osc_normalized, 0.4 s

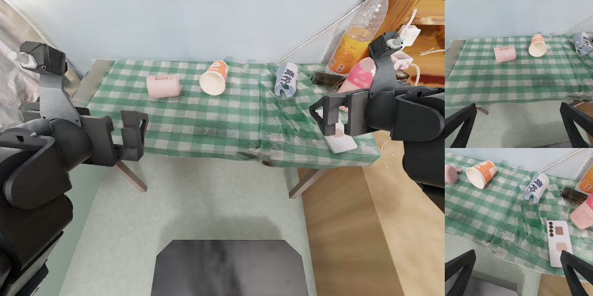R 486 -200 226, 72 19 -67, 26 -97 0, 99. L 423 201 269, 84 -10 -54, -12 -99 0, 99. Base. Camera 220 23 521, 50 0 -87, 0 -100 0

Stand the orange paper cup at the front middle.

[0.000, 0.000, 0.000, 0.000, 0.000, 0.000, -0.99, 0.000, 0.000, 0.000, 0.000, 0.000, 0.000, -0.98, 0.129, -0.010, 0.007]
